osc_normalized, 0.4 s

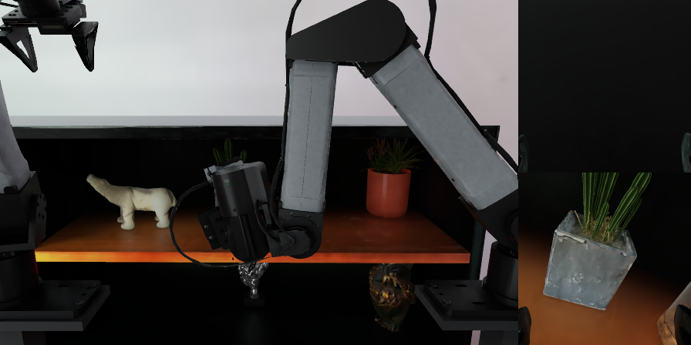R 236 35 279, 99 10 -8, 12 -93 35, 94. L 272 355 537, 46 -1 -89, -1 -100 0, 98. Camera -415 5 494, 98 0 -22, 0 -100 0

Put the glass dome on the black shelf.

[0.002, -0.307, -0.034, 0.170, 0.020, -0.087, -0.94, 0.000, 0.000, 0.000, 0.000, 0.000, 0.000, -1.00]
